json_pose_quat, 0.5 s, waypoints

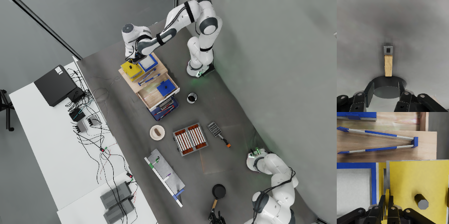R 485 -706 318, 13 7 -99, 98 14 14, 7. L 520 651 84, -45 -35 -82, 62 -78 -1, 42. Camera 563 -58 1479, -8 -15 -99, -86 50 0
{"right": {"position": [0.485, -0.706, 0.318], "rotation": [0.024, 0.653, 0.754, 0.069], "gripper": 0.007}, "left": {"position": [0.520, 0.651, 0.084], "rotation": [0.094, 0.900, 0.317, -0.285], "gripper": 0.042}}

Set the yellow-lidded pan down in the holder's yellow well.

{"right": {"position": [0.482, -0.709, 0.298], "rotation": [0.019, 0.659, 0.749, 0.066], "gripper": 0.000}, "left": {"rotation": [0.094, 0.900, 0.316, -0.285]}}
